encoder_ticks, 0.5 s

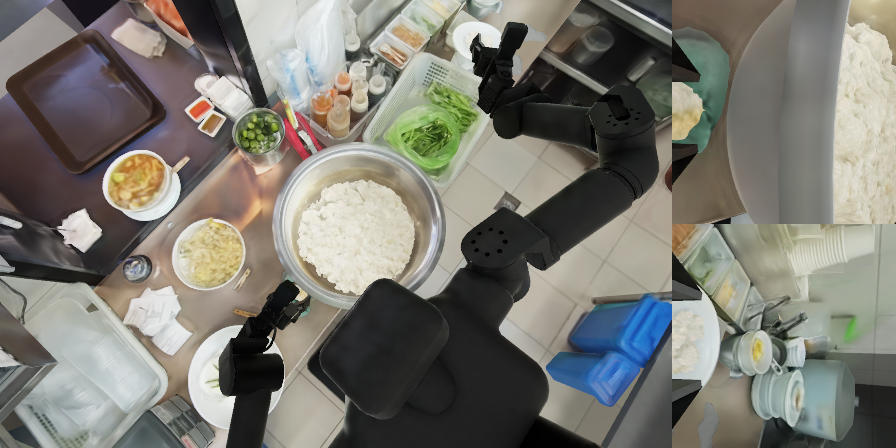R joints -52 -110 96 -99 -112 -33 -36, 298 -820 259, 48 -83 -27, -87 -50 0, 60. L joints -12 45 -47 -133 1 52 -50, 281 29 59, -1 -65 -76, -100 1 0, 47. Camera 163 8 1059, 16 -19 -97, -77 -63 0
1451,798,3144,917,771,1676,1636,60,1908,2558,1515,534,2061,2635,1480,47

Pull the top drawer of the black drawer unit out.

1451,798,3144,917,771,1676,1636,60,1887,2621,1638,396,2143,2746,1411,48
